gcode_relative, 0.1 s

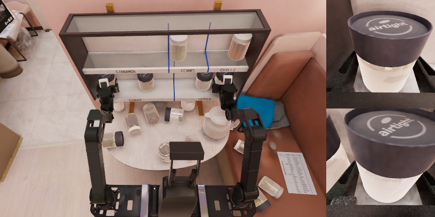R 556 -296 513, 98 -11 -15, -11 -99 1, 85. L 572 343 525, 99 15 -2, 15 -99 0, 84. Camera -173 23 1320, 57 1 -82, -1 -100 -3

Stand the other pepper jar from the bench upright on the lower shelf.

T1 G91 G1 X0.4 Y-0.2 Z-0.4 A0.0 B0.0 C0.0 S43.3
T2 G91 G1 X0.4 Y-0.2 Z-0.1 A0.0 B0.0 C0.0 S44.2
